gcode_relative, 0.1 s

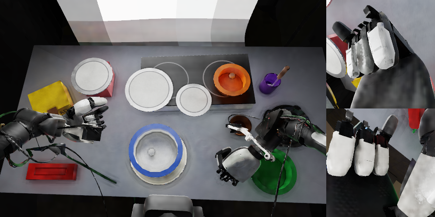R 282 -195 25, -14 -15 -98, 73 -69 0, 37, tips 43 103 67, 46 40 74, 26 75 5, 39 74 -10, 51 73 -28. L 440 212 144, 81 -56 -16, -13 9 -99, 24, tips 19 -97 76, 19 -46 77, 18 -73 13, 35 -73 3, 51 -72 -7. Camera 150 -8 870, 36 4 -93, 2 -100 -4

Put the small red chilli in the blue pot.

T1 G91 G1 X-0.2 Y0.3 Z-2.9 A0.0 B0.0 C0.0 S35.2
T2 G91 G1 X0.0 Y0.0 Z0.0 A0.0 B0.0 C0.0 S28.4
